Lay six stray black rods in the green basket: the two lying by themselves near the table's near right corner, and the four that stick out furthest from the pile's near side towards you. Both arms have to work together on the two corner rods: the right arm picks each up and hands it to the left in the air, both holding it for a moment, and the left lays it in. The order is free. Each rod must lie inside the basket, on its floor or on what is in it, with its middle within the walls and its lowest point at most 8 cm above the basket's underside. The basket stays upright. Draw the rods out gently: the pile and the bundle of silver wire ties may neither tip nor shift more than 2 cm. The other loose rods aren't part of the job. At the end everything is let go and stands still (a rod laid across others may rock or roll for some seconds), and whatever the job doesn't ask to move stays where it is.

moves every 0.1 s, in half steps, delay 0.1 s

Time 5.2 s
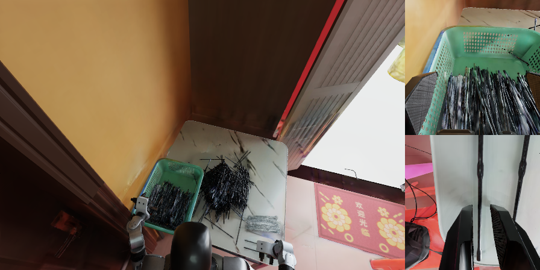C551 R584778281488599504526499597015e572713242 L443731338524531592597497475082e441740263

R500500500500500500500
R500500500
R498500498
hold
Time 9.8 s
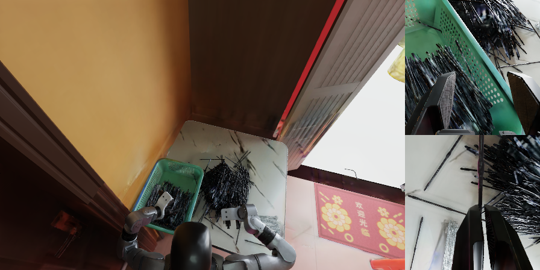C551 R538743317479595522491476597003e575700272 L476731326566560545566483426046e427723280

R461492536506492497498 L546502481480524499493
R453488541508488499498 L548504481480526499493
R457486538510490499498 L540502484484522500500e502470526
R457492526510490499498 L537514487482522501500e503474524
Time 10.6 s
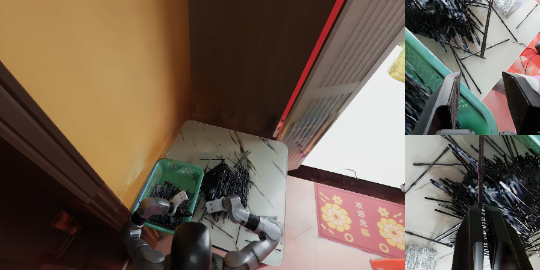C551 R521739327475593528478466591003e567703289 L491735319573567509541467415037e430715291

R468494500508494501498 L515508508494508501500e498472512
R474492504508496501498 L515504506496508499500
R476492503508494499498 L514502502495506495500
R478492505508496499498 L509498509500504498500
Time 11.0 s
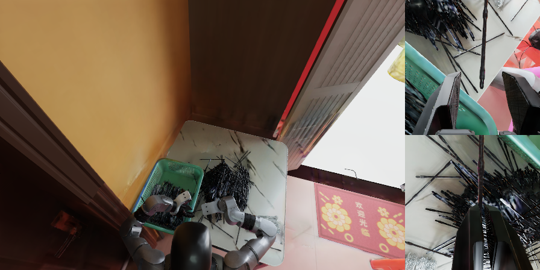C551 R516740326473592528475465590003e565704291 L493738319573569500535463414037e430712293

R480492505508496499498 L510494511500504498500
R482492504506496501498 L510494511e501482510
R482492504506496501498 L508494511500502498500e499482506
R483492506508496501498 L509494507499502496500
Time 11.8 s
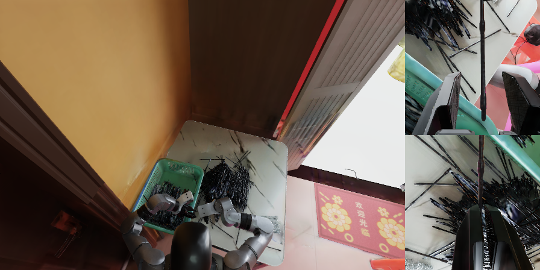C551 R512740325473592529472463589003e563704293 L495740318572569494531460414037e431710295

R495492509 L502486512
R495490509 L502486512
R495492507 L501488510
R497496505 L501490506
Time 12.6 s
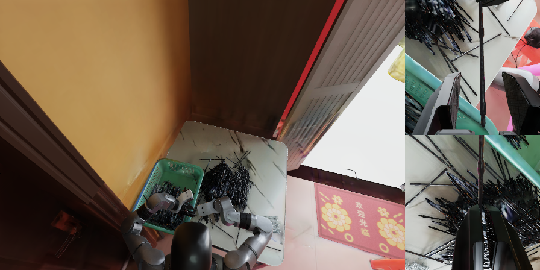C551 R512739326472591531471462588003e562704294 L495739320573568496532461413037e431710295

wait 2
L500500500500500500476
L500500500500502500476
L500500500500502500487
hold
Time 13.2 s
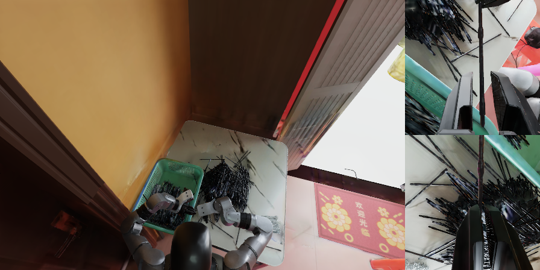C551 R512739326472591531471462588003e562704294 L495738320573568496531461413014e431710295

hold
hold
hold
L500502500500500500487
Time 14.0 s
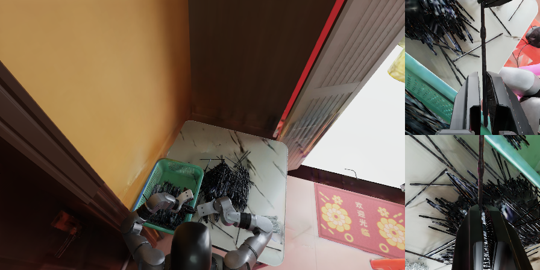C551 R512739326472591531471462588003e562704294 L495739320573568497532462413005e431710295

hold
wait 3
R500500500500500500514
R500500500500500500514
R500500500500500500510
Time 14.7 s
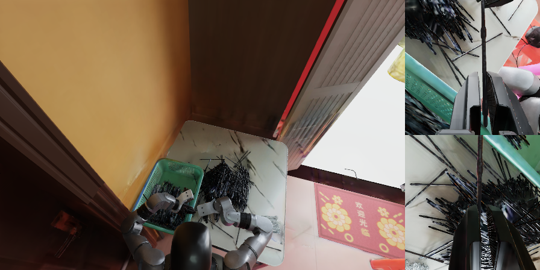C551 R512739326472591531472462588010e562704294 L495739320573568496532461414005e431710295

hold
hold
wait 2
R525494490496506501500 L472504514507492505496
R550488481492510499500 L443510524514486510496
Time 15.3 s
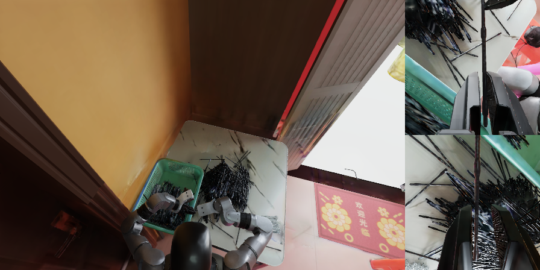C551 R512739326473591531472462588016e563704293 L495739320573569496532461414005e431709295

R561484473490512499500 L429514530516482512496
R556496470490510501500 L431512530518482512496
R558508466490510501500 L430512532518482514496
R558514466490510501500 L430512532518482514496
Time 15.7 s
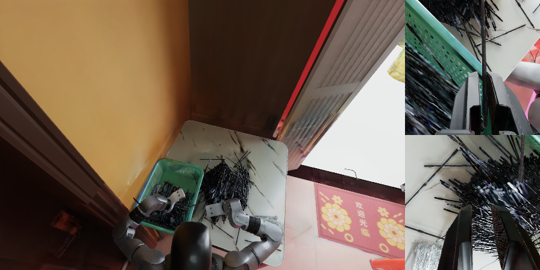C551 R524738322476593528480467592016e569702286 L483742325567574510544471415006e425707289

R556516466492510501500 L430512534518482514496
R556522466492510503500 L428514534518482514496
R554522466492510503500 L428514534518482514496
R554520468494510503500 L428522534520480515496
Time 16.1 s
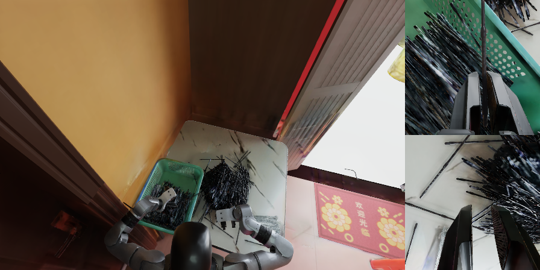C551 R537744314479595522488475596016e575698272 L468745330557578525557485419006e420705282

R557520472494510503500e508444442 L428528534520480515496
R555520474494510503500e502436453 L432530534520480515496
R553518476494510503500 L438530533518482514496
R551518477497512505500 L442534530516484514496
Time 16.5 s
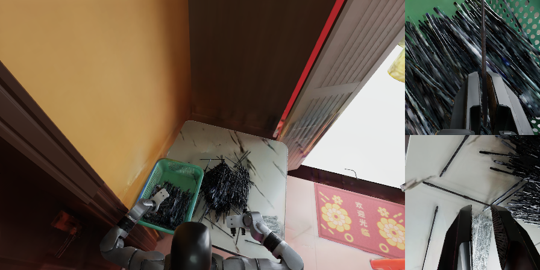C551 R548749308482597518495481598016e577691262 L459750334549579537565495424006e418705278

R552514483499512504500 L445536528516484514496
R555510492502512502500 L458536518512488510496
R565516487500510498500 L471536510507492507496
R567526470492512497500 L477532507505494505496e503526494
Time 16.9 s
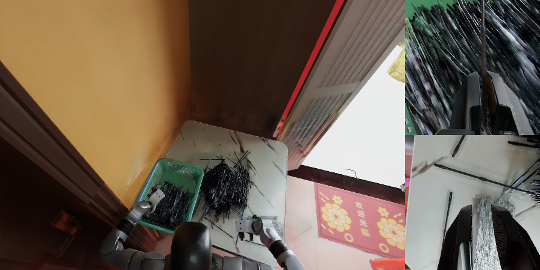C551 R558753303482597516504484599016e577691255 L452756338541578547571505430006e418708276

R568528464490512497500 L482522504503496506514
R567530462490514497500 L484508504503498506508
R565532461490514499500 L486502502
R563536461488514500500 L497478496
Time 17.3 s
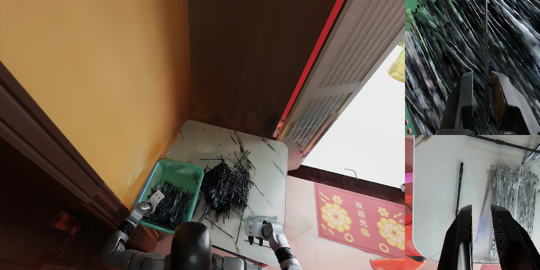C551 R569758298484598514512488599016e577694250 L450760339539578549572508431014e419710275

R561540459486514500500 L501456496
R555540460486514500500 L507444495
R537530464488510502500 L506460497
R526532470488508502500 L507468493
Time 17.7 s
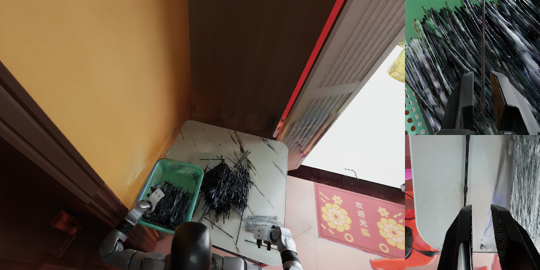C551 R579764294486599510519493598016e577697250 L451753338538578549572508431013e418707276

R519534475490508501500 L507472495
R517536475490508499500 L507470495
R514532472490508499500 L505476495
R513524476490506501500 L503480495
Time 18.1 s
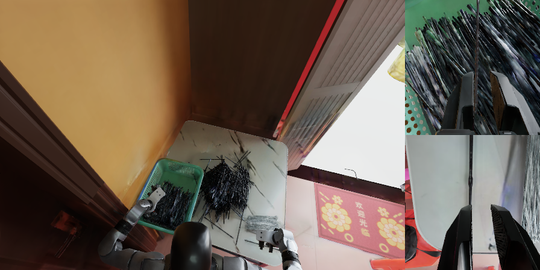C551 R583769292486599508523496597016e577700251 L453748337538579549572508431013e418705276

R511520480492506501500 L502484498
R509518481492504501500 L500486498
R507516481494504501500 L500488498
R508514483494504501500 L500488498
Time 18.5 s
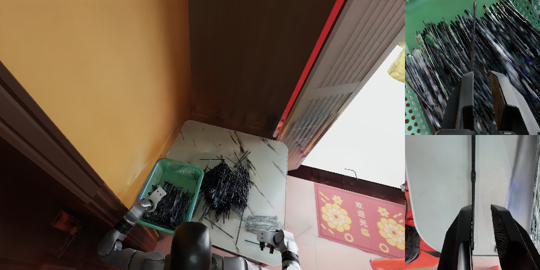C551 R584772291486599506525497597016e577703251 L454746337539579548572508431013e418704276

R508514483494504501500 L500488498
R506512485494504501500 L498490500
R504510483494504501500 L496494501
R502506486 L494496501
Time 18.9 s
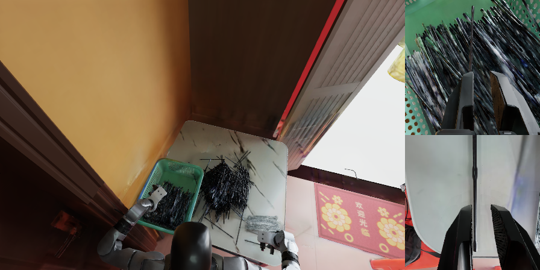C551 R585773290486599505526498597016e577704252 L455744337538579548572508431013e418703276

R500504486 L494498501
R500502488 L494498501
R500502488 L494498501
R503502492 L494500501
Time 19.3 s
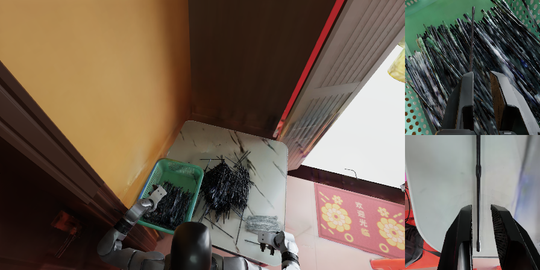C551 R585774289486599504527499596016e577704252 L455744337538579549572508431013e418703276

R501500496
hold
hold
hold
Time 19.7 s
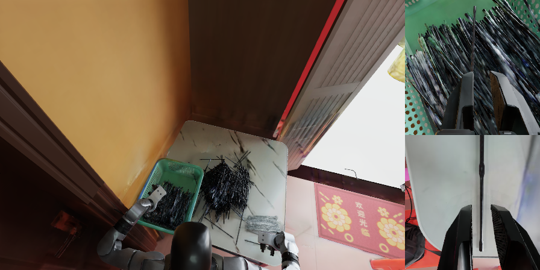C551 R585774289486599504527500596016e577704252 L454743337538579549572508431013e417703276

R500504498500498498500
R500510498
R502512500
R502514500
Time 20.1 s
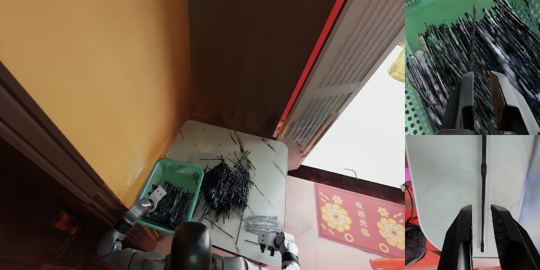C551 R585775288486599503527501596016e577704252 L454744337538579549572508431013e417703276

R502516498
R500516498
R498514500
R500514500
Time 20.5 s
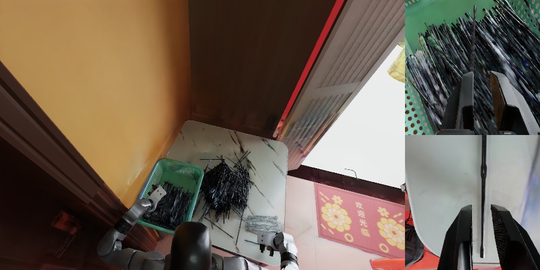C551 R585777288486599503527501596016e576706252 L454744337538579549572508431013e417703276

R500514500
R500516498
R498512498
R498514498
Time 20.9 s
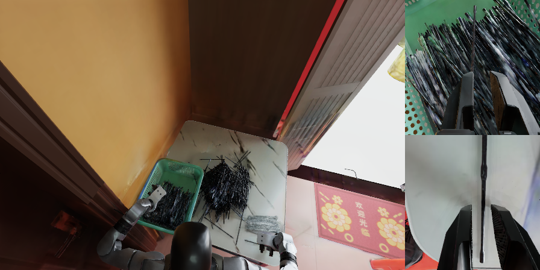C551 R585778289486599503526501597016e576707253 L454744337538579549572508431013e417703276

R500500500
hold
hold
hold
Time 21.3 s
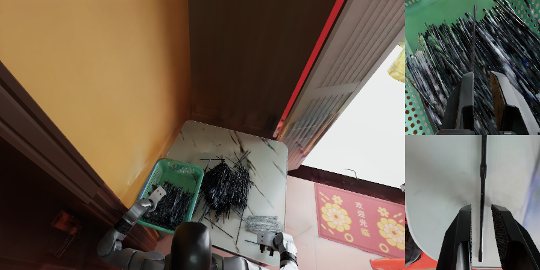C551 R586778289487599503525500597017e576707253 L454744337538579549572508431013e417703276

R498500500500500500491
R500502500500500500491
R500502502500500500488
R500502502500500500493
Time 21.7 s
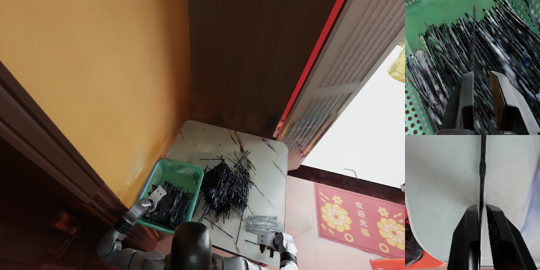C551 R586778288487599503526501597005e576707253 L454744337538579549572508431013e417703276

hold
hold
hold
R494474501
R490446503
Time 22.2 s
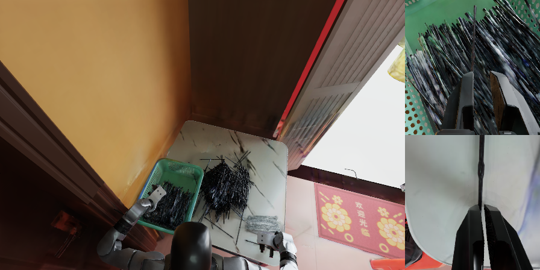C551 R586778288487599502526501597003e576706253 L454744337538579549572508431013e417703276

R476422515
R463414536506500501498
R445414542506500503498
R436412547506500503498
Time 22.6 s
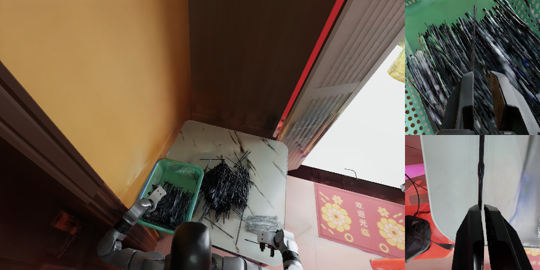C551 R583767288488599500527503596003e577697251 L454744337538579549572508431013e417703276

R455438541506498501498
R478466529506498501498
R494486515
R497492506
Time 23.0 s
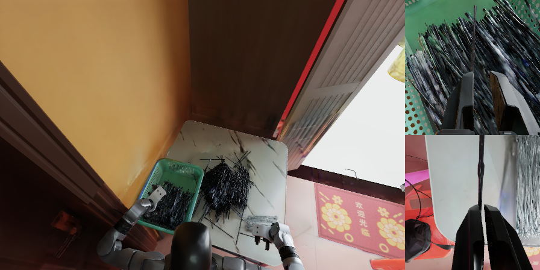C551 R576758293487599502526502597003e577691251 L454744337538579549572508431013e417703276

R499494506
R499496504
hold
hold
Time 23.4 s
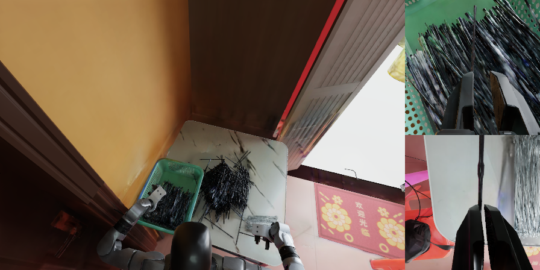C551 R576757293487599502526501597003e577691251 L454744337538579549572508431013e417703276

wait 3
R476490517506494499498 L517494492495504497506
R454482533510488501498 L534488483491510491506
R438476545512484502498 L549484475488514488500
R434476546512484502498 L553486472486516488505
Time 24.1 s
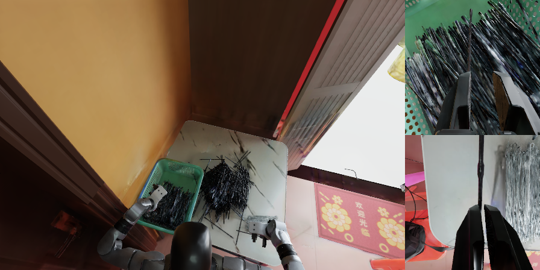C551 R571755297487599506521497598003e577690253 L457742336540579547570506429018e418703277

R433480542510484503498 L552486470486514488505
R435482537510486503498 L550488471486514490500
R436484535510486503498 L550490469484516490500
R436486533509488505498 L551486473486516490500
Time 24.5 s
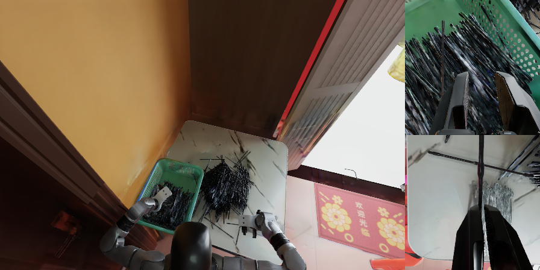C551 R560750307487598513509488599003e575683261 L465739332549578538564496423023e419703281

R432484536509488507498 L548488471484514490500
R429480544514488510498 L548488469484514488507
R429472556517486508498e477486536 L548488469484514488507
R431470556517486506498e488504530 L548488471484516490500
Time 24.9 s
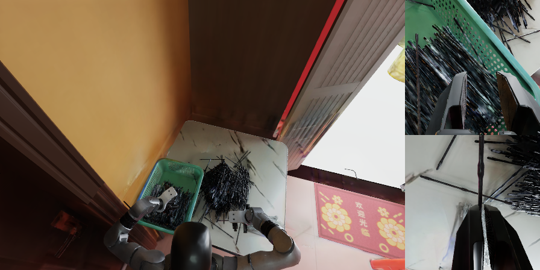C551 R548747312484598515499484599003e568673272 L474736328557577528557487419027e421704285

R434466560519486503498 L548490471484516490505
R434458564523484503498 L547492473484516490505
R435454568527482504498 L547494473484514490500e513490520
R458454558527488502498 L530498482489510493500e506484511
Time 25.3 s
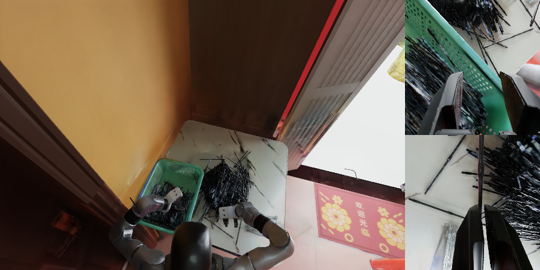C551 R535746318479596516489482598003e568677278 L483733324564575516548477415033e424704289

R477454554524494501498 L516502486494506497500
R472452542529490504498 L524508486491508493500
R481474521519492503498 L525502488493508495500
R488480518514496502498 L517500494495506497500
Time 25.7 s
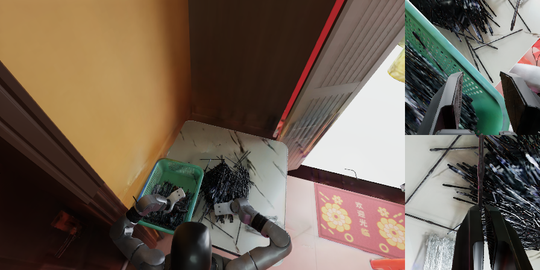C551 R531741323475594524485471595003e569682279 L485734322566574511545473415033e425703290

R502490512508500499498 L506498497
R505492509506500499498 L505500495
R505494509 L505500495
R505494509 L505500495
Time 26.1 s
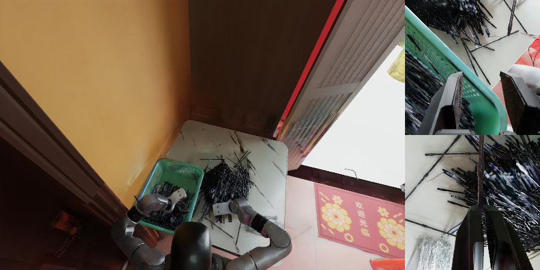C551 R529740324474593527484469594003e569682279 L486734322567573510544472414033e425704291

R507494507 L503500495
R507496505
R505498503
hold
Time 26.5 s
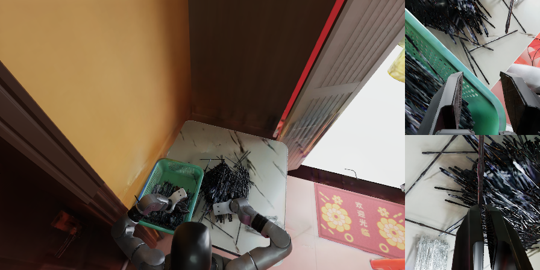C551 R530740325474592528484467593003e569682279 L487734322567573509543472414033e426704292

hold
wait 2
L531498502494506497500
L559496504487512496500
L563498503485514496500
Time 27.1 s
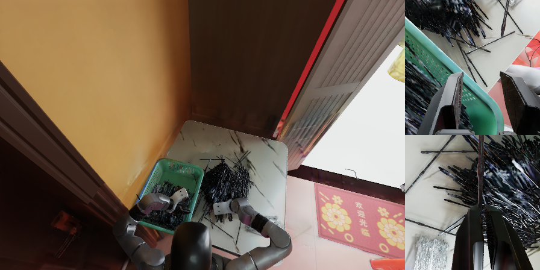C551 R530740325475592528484467593003e569682279 L490733322569572506540470413033e428704294

L555512504484512498500
L555516502486512498500
L553516505488510498500e542494528
L529510506494506499500e522488515
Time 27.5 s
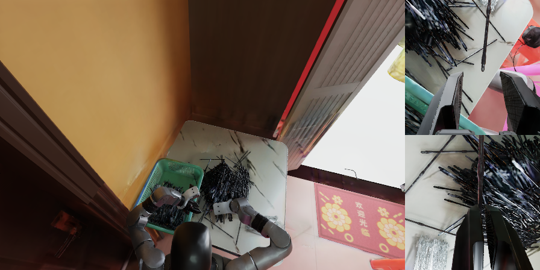C551 R530740325475592528484467593003e569682279 L502734321571570492530460413033e438705301

L523514503494504499500
L524516497494506497500
L526516498495506497500
L520512501498506498500
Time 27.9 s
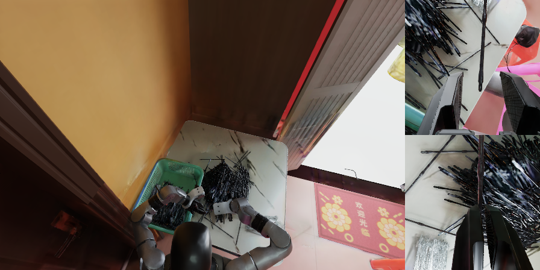C551 R530740325475592528484467593003e569682279 L507736321571569486527455415033e442704304

L516510502498506498500
L514508502
L514506502500504498500
L514506500498504498500
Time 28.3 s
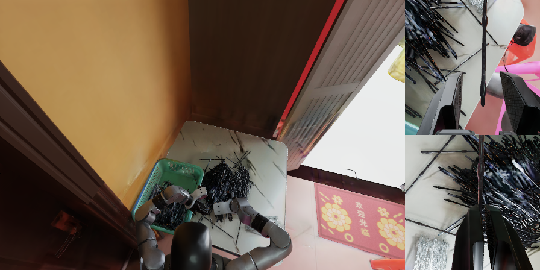C551 R530740325475592528484467593003e569682279 L510738320571568482524453415033e444705305

L512506500
L508502501
L505498503
L503498504
